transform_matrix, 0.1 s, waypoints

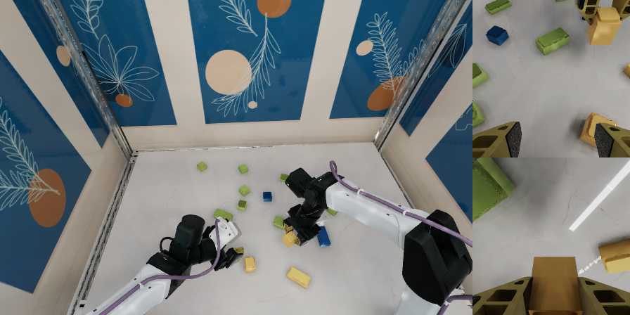R 274 -90 84, -11 25 -96, -85 -52 -4, 29. L 250 92 111, 42 -72 -55, -87 -50 -1, 54. Camera -56 76 814, 68 0 -74, -2 -100 -3
right matrix: 0.510 -0.853 -0.109 0.274 -0.817 -0.520 0.250 -0.090 -0.270 -0.038 -0.962 0.084; gripper: 0.029
left matrix: 0.268 -0.868 0.418 0.250 -0.479 -0.497 -0.723 0.092 0.836 -0.006 -0.549 0.111; gripper: 0.054

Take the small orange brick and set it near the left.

right matrix: 0.495 -0.858 -0.135 0.275 -0.825 -0.514 0.236 -0.034 -0.272 -0.005 -0.962 0.107; gripper: 0.000
left matrix: 0.270 -0.874 0.404 0.249 -0.487 -0.486 -0.726 0.092 0.831 0.000 -0.557 0.109; gripper: 0.056
